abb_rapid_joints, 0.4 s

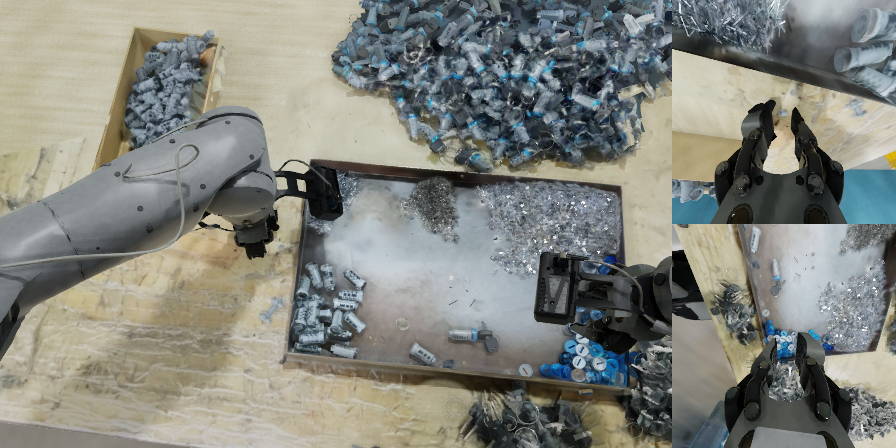R joints 22 -24 -15 -104 1 -46 67, 399 -243 133, 3 34 -94, 100 -10 0, 26. L joints -8 -65 20 -70 5 -28 -66, 488 163 12, 0 0 -100, -96 -29 0, 19. Camera 194 18 890, 35 4 -94, 12 -99 0
T_ROB_R: MoveAbsJ [22.2,-24.0,-14.6,-103.9,0.5,-46.3,66.8], vmax, fine, tool0;
T_ROB_R: g_MoveTo 25.6;
T_ROB_L: MoveAbsJ [-7.9,-64.5,19.7,-70.5,4.7,-28.2,-66.1], vmax, fine, tool0;
T_ROB_L: g_MoveTo 19.4;

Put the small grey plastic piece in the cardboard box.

T_ROB_R: g_MoveTo 27.3;
T_ROB_L: MoveAbsJ [-7.7,-64.5,19.8,-70.6,5.0,-28.0,-65.9], vmax, fine, tool0;
T_ROB_L: g_MoveTo 0.0;
